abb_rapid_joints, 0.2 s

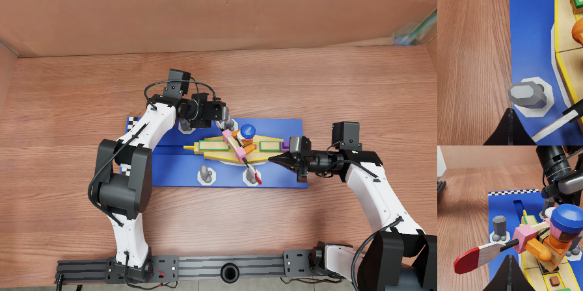R joints -7 80 45 -39 -74 -74, 259 -118 194, 20 94 -28, 98 -20 1, 0. L joints -14 121 85 -25 41 78, 444 17 105, 19 -73 -65, -93 9 -37, 0. Camera 32 32 909, 36 -1 -93, -4 -100 0
T_ROB_R: MoveAbsJ [-6.6,80.4,44.6,-38.5,-73.5,-73.8], vmax, fine, tool0;
T_ROB_R: g_MoveTo 0.0;
T_ROB_L: MoveAbsJ [-14.1,121.1,85.4,-24.9,41.3,78.1], vmax, fine, tool0;
T_ROB_L: g_MoveTo 0.0;

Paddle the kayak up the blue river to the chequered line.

T_ROB_R: MoveAbsJ [-6.9,79.7,44.4,-39.8,-73.4,-73.0], vmax, fine, tool0;
T_ROB_L: MoveAbsJ [-13.6,122.2,83.5,-22.2,41.3,78.4], vmax, fine, tool0;
